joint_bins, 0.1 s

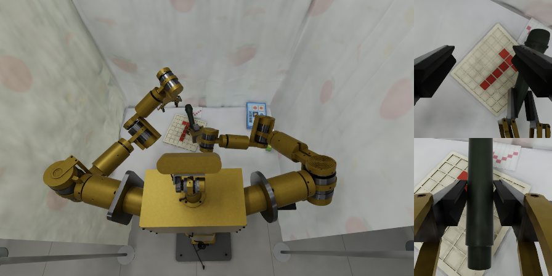R joints -37 99 20 -81 2 92 74, 472 41 97, 71 22 -67, 23 -97 -7, 31. L joints 7 110 -55 -50 -21 124 -79, 527 166 221, 24 11 -96, 42 -91 0, 67. Camera -200 -48 1248, 46 0 -89, -1 -100 -1

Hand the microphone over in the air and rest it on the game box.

136 116 116 121 140 136 148 45 128 128 128 128 128 128 128 190
